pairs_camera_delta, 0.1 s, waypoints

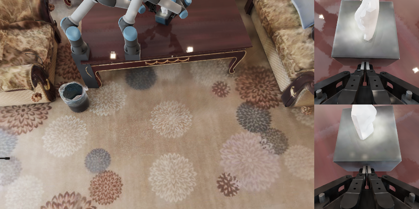R -11 -954 2564, 59 56 59, -43 83 -35, 1. L 152 -887 2516, -45 21 87, 44 -79 42, 1. Camera 2444, 0 -47 -88

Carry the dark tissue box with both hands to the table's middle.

R: position x=+0 y=+17 z=-19 rotation rx=+0.3 ry=+1.2 rz=+0.3 grip=-1 | L: position x=-10 y=+20 z=-12 rotation rx=+0.0 ry=+0.6 rz=+1.1 grip=-1
